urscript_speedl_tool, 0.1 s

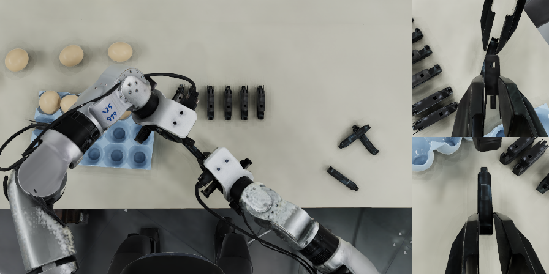R 44 830 97, -58 59 56, 70 1 71, 13. L -1 772 133, 56 76 -33, -50 -2 -87, 13. Camera 864, 6 98 17, 100 -6 0

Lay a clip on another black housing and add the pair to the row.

speedl(in_tool([0.041, -0.008, 0.039, 0.55, 0.00, -0.37]), a=5) # right
rq_move(255) # right
speedl(in_tool([-0.042, 0.046, 0.002, 0.06, 0.04, 0.02]), a=5) # left
rq_move(255) # left
